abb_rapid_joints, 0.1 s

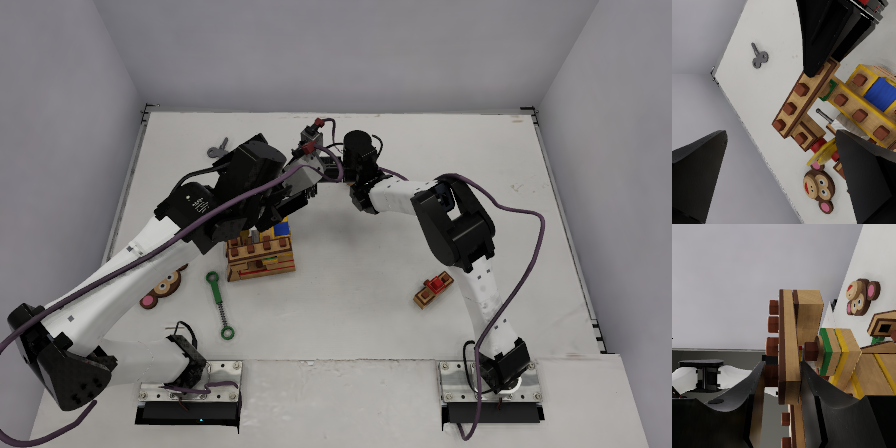R joints 33 135 87 48 -58 90, 362 142 190, -4 100 1, 4 1 -100, 27. L joints -42 71 74 -45 -27 34, 299 168 292, 79 -9 -60, -54 -54 -64, 92. Camera -167 21 965, 49 -1 -87, 0 -100 1
T_ROB_R: MoveAbsJ [33.1,135.3,87.4,47.7,-57.8,90.3], vmax, fine, tool0;
T_ROB_R: g_MoveTo 27.1;
T_ROB_L: MoveAbsJ [-41.8,70.9,74.4,-45.0,-26.9,33.6], vmax, fine, tool0;
T_ROB_L: g_MoveTo 92.3;

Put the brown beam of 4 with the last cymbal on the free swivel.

T_ROB_R: MoveAbsJ [33.0,134.8,85.8,49.5,-57.2,90.4], vmax, fine, tool0;
T_ROB_R: g_MoveTo 0.0;
T_ROB_L: g_MoveTo 92.4;
